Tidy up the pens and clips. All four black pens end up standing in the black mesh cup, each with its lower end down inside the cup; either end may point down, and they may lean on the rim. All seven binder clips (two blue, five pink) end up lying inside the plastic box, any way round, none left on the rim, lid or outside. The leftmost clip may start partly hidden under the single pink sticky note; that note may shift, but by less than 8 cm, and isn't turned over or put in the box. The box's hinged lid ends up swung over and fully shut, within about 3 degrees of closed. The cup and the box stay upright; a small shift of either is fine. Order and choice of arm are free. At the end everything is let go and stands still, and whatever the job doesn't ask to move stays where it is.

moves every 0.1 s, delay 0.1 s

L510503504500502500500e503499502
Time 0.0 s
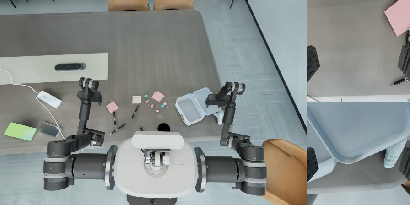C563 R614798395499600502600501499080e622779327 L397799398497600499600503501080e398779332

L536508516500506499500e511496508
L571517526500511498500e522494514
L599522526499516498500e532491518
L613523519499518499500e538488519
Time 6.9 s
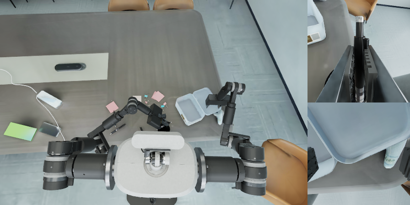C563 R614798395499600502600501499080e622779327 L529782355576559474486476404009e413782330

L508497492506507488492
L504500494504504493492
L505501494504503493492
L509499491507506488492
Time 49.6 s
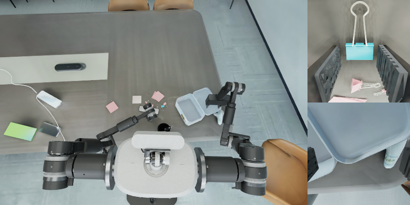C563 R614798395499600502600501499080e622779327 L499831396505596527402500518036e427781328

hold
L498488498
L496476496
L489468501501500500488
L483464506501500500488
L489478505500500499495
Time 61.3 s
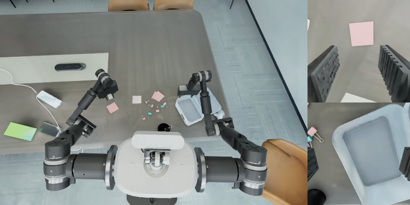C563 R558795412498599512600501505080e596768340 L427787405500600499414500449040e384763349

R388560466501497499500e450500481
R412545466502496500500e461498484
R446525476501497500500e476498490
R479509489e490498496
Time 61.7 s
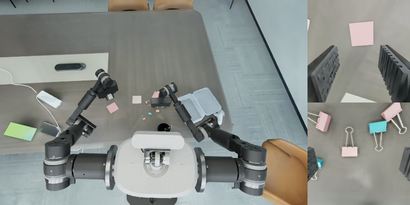C563 R516818401499599514600500507080e578768334 L427787405500600499414500449040e384763349

R495501497
hold
hold
hold
R501505500500500500485
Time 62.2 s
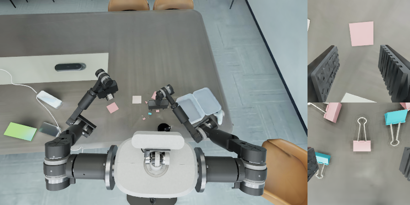C563 R513820399499599513600500508080e576768333 L427787405500600499414500449040e384763349

R501510500500500500485
R502512500500500500478
R502511500500500500482e509500505
R502512500500500500482e510499506
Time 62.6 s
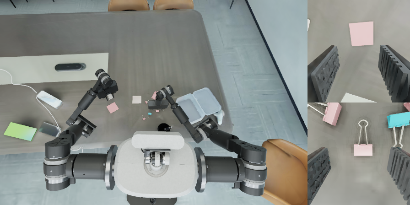C563 R513823400498599514600501508054e576769333 L427787405500600499414500449040e384763349

R504512502500500499486
R502511502500500500494
R500512501
R501510500
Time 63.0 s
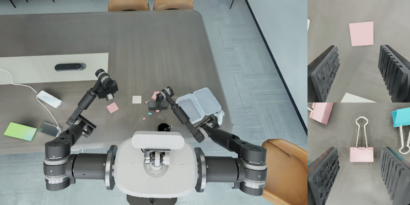C563 R514828401498599515600501507039e579769334 L427787405500600499414500449040e384763349

R501508500e505497506
R500505500500500499462e506495508
R503504501500500499462
R501500502500500500477
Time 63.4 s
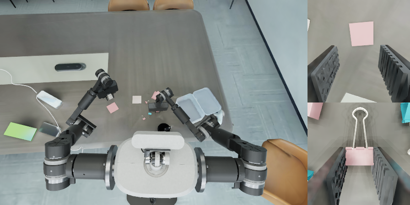C563 R514831400499599514600500507024e580768335 L427787405500600499414500449040e384763349

R501501500500500500478
R504489500500500500478
R508477499
R521472504
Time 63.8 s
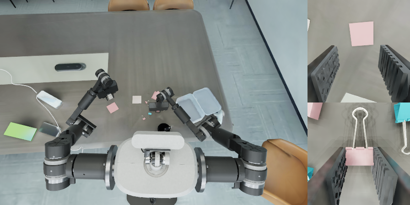C563 R515828400499599514600500508024e582768336 L427787405500600499414500449040e384763349

R533471508
R541470511e535497513
R544469512e537495514
R547468513
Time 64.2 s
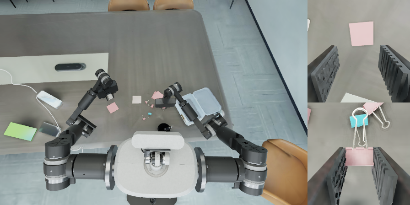C563 R528816402498599513600501508024e592768339 L427787405500600499414500449040e384763349

R546467512
R546467512
R546467512
R543469511
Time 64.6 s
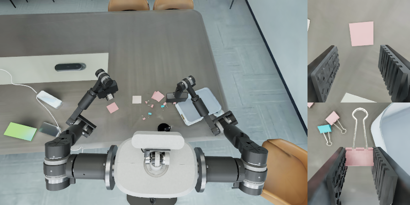C563 R547802405498599513600500508024e606765344 L427787405500600499414500449040e384763349

R540470511
R523483507
R507496503
R501500500
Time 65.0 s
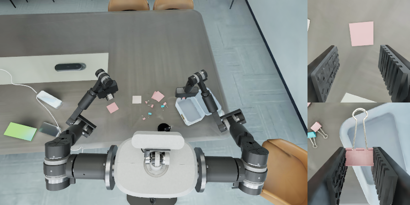C563 R560792409499599514600500507024e615762346 L427787405500600499414500449040e384763349

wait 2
R505519505e500510491
R520564512500500502490e500533468
R538601506499501501490e502547448
R539590493497501498490e502538453
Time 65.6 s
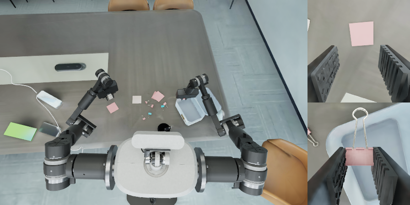C563 R565808414497599517600501509024e615768340 L427787405500600499414500449040e384763349

R519543489497501499490e501517478
R503509495
hold
hold
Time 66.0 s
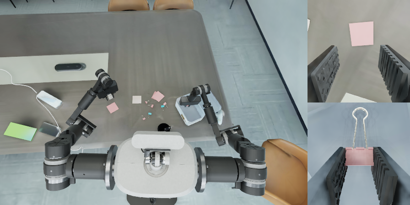C563 R573826411499599514600500508024e615777329 L427787405500600499414500449040e384763349

hold
R501500500500500500514
R500499500500500500513
R499489500500500500507
R499480500
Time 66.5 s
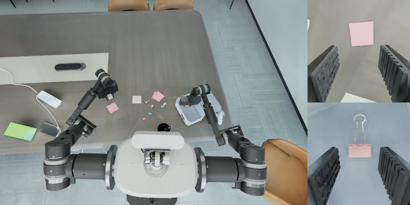C563 R573825411499599514600500508038e615777329 L427787405500600499414500449040e384763349

R492474499502495501500
R485472496503489501500
R480473494504486501500
R477474493505485502500
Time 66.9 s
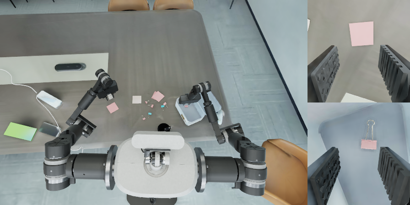C563 R568814409496599516598501518037e615775332 L427787405500600499414500449040e384763349

R476474493505485502500
R477475493505485501500
R487485496503491500500
R497496499
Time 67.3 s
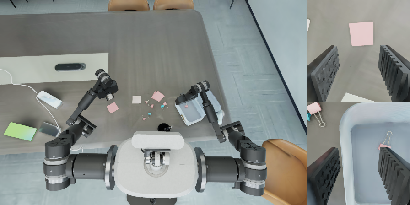C563 R559804407490597521592501538037e615774333 L427787405500600499414500449040e384763349

hold
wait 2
R489504498499500501500e494500500
R461513492498499501500e479500501
R428523483498497501500e461500501
